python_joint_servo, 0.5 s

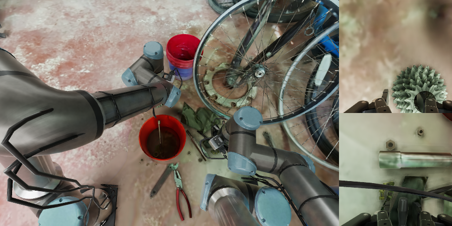R joints 74 -113 156 -132 -90 45, 247 -243 36, -1 0 -100, 88 48 0, 38. L joints 51 -63 105 -132 -90 -109, 540 39 25, 0 0 -100, -94 34 0, 50. Camera 81 9 766, 41 -4 -91, -4 -100 2
right.servo_j([1.287, -1.980, 2.717, -2.302, -1.573, 0.787])
right.gripper.move(0.038)
left.servo_j([0.886, -1.092, 1.827, -2.310, -1.571, -1.906])
left.gripper.move(0.050)

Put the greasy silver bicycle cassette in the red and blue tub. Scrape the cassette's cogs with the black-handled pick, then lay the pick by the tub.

right.servo_j([1.286, -1.961, 2.726, -2.331, -1.573, 0.784])
left.servo_j([0.885, -1.078, 1.833, -2.324, -1.570, -1.907])
